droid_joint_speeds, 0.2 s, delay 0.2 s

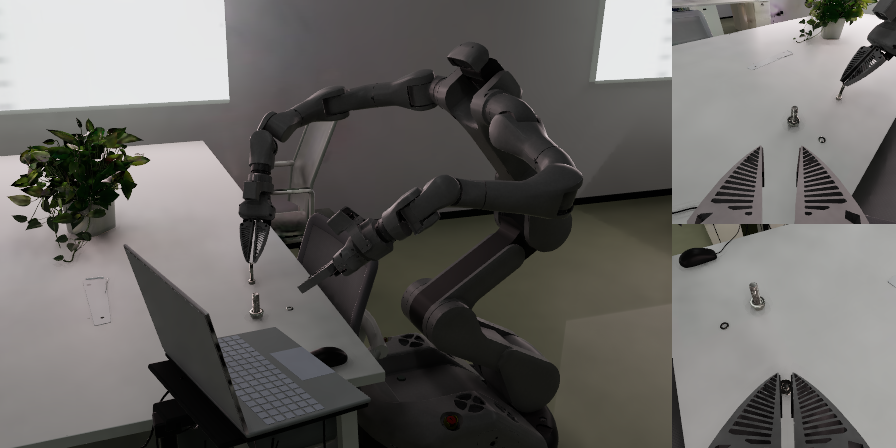R joints 27 -44 -85 -85 55 -47 31, 636 -68 79, 26 48 -84, 87 -49 -1, 13. L joints 46 74 3 -106 -52 40 -38, 578 277 143, 54 -53 -65, -70 -71 0, 46. Camera 1030 1682 829, -33 -88 -34, -94 35 0

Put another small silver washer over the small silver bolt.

[0.00, 0.03, 0.00, 0.03, -0.01, 0.00, 0.01, 0.91, 0.00, 0.00, 0.00, 0.00, 0.00, 0.00, 0.00, 0.61]
